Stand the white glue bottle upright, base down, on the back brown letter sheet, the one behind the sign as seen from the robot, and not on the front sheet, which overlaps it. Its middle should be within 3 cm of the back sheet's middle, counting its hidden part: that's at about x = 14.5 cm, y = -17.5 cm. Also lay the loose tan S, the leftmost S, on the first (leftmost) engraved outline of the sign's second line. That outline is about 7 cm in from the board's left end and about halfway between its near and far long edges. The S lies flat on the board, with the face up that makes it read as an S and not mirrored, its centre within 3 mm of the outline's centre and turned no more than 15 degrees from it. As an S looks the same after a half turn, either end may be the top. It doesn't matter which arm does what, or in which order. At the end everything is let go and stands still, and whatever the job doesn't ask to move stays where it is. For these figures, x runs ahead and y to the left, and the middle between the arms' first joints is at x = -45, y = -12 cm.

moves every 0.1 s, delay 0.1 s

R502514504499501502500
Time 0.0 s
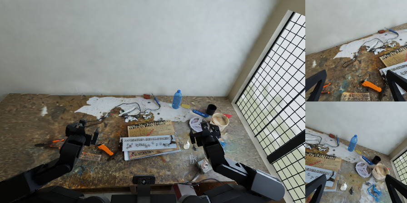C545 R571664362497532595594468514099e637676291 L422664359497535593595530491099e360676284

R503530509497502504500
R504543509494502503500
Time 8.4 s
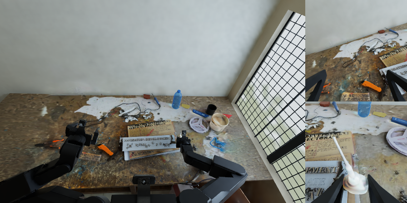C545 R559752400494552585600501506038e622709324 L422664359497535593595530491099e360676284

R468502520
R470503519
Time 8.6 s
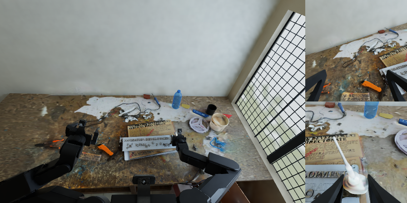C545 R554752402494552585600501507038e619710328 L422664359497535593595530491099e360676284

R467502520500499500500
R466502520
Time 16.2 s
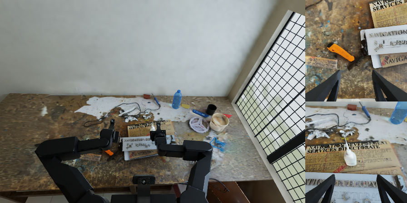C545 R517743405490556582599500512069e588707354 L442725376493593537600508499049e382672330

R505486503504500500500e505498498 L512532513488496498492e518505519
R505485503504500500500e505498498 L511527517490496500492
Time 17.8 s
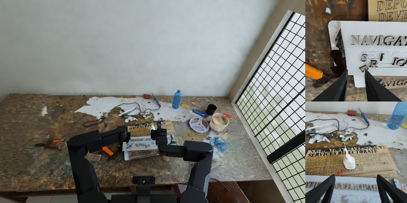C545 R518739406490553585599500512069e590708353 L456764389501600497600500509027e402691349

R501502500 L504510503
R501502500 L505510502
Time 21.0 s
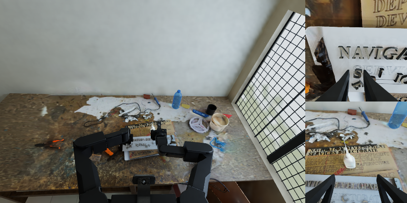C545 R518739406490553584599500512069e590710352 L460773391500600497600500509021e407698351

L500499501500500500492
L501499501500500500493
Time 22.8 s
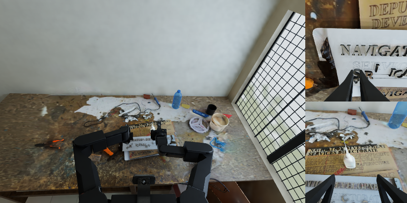C545 R518739406490553584599500512069e590710352 L460770392500600497600500509010e407695351

L497504501
L499506500
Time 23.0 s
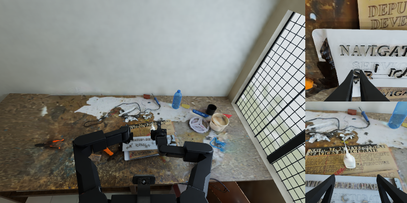C545 R518739406490553584599500512069e590710352 L460770392500600497600500509010e407695351

L498507499
L496505500
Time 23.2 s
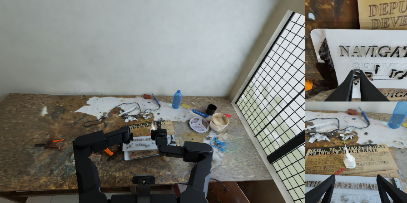C545 R518739406490553584599500512069e590710352 L460771392500600497600500509010e407696351

L497502501
L497501501
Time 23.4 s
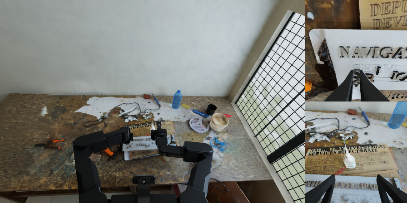C545 R518739406490553584599500512069e590710352 L460771392500600497600500509010e407696351

L498501500
L498501500
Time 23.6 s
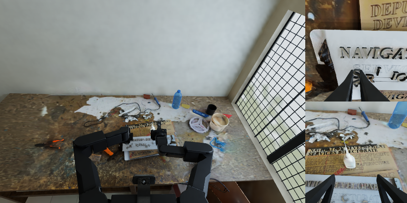C545 R518739406490553584599500512069e590710352 L460772392500600497600500509010e407696351

L498501500
L498501500
L498501500
L498501500
L498501500
L498501500
L498501500
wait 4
L500502501
L500505502
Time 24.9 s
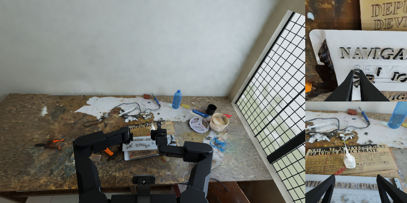C545 R518739406490553584599500512069e590710352 L460772392500600497600500509010e407697351

L500506501
L500503500
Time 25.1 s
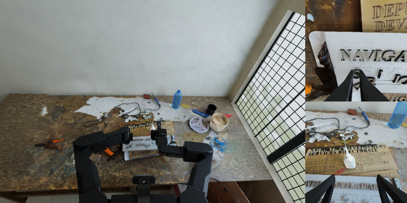C545 R518739406490553584599500512069e590710352 L459773392500600497600500510010e407697351

hold
hold
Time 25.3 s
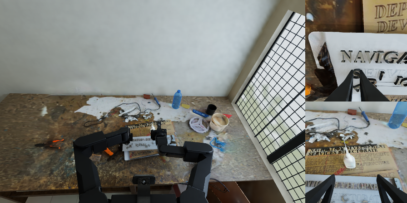C545 R518739406490553584599500512069e590710352 L459773392500600496600500510010e407697351

hold
L502500501
L504500501
L504500500
L504500500
L503500500
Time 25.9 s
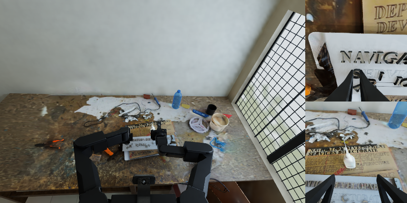C545 R518739406490553584599500512069e590710352 L459773392500600496600500510010e407697351

L503500500
L503500500
L503500500
L503500500
L502500499
hold
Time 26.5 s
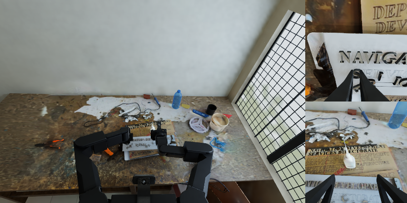C545 R518739406490553584599500512069e590710352 L460773393500600497600500510010e407698352

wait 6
L501500500500500500514
L501500500500500500512
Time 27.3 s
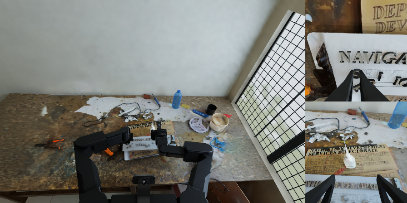C545 R518739406490553584599500512069e590710352 L460773393500600497600500510014e407698352

L501500500500500500507
hold
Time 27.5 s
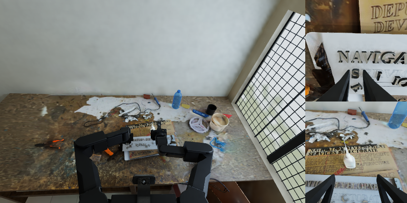C545 R518739406490553584599500512069e590710352 L460773392500600497600500509021e408698352

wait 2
L499491500
L499483500
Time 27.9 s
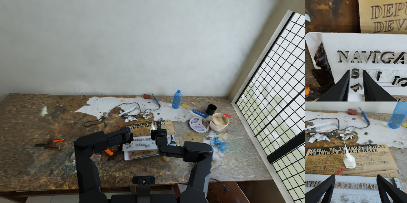C545 R518739406490553584599500512069e590710352 L460773392500600496600500510021e408697352

L497470500
L495459498
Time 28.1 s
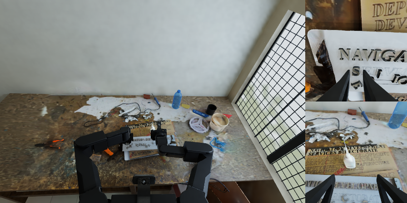C545 R518739406490553584599500512069e590710352 L460771392500600495599501511021e408696352

L493453494
L486453491
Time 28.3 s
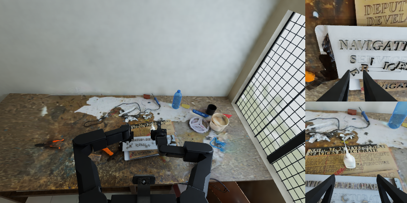C545 R518739406490553584599500512069e590710352 L461761390500600496600500510021e406689351

L489469495
L493487499
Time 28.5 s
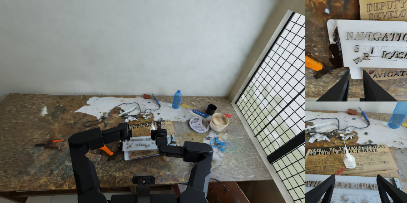C545 R518739406490553584599500512069e590710352 L459754390500600497600500510021e404685350

L496498498
L495499498
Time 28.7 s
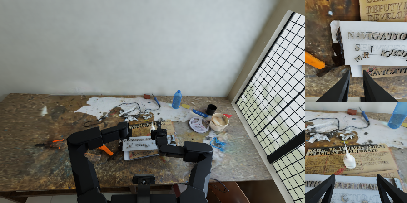C545 R518739406490553584599500512069e590710352 L459754390500600497600500509021e403684350

L496498499
L495499499
L495499499
L495498499
L495498499
L495498499
L495499499
L495499499
L495499499
L495498499
L495498499
L497499500
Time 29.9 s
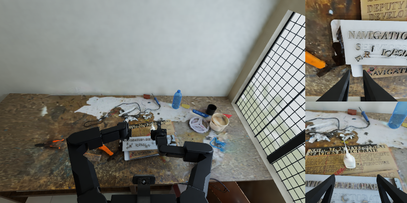C545 R518739406490553584599500512069e590710352 L459754389500600497600500510021e403684349

L498498500
L498499500
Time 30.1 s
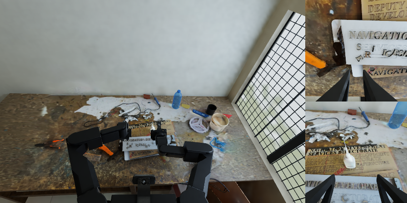C545 R518739406490553584599500512069e590710352 L458754389500600497600500510021e403684349

L498498500
L498498500
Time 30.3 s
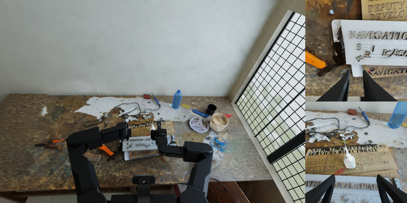C545 R518739406490553584599500512069e590710352 L458754389500600497600500510021e403684349

L498498500
L498499500
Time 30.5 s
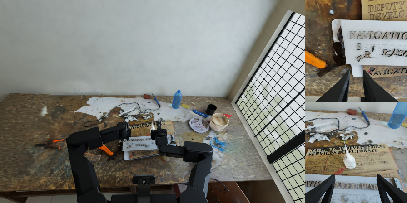C545 R518739406490553584599500512069e590710352 L458754389500600497600500510021e403684349

L498499500
L498498500
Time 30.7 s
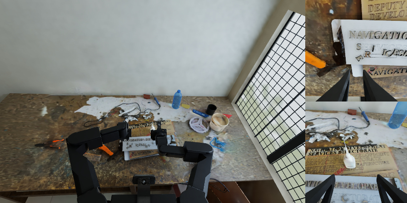C545 R518739406490553584599500512069e590710352 L458754389500600497600500510021e403684349

done
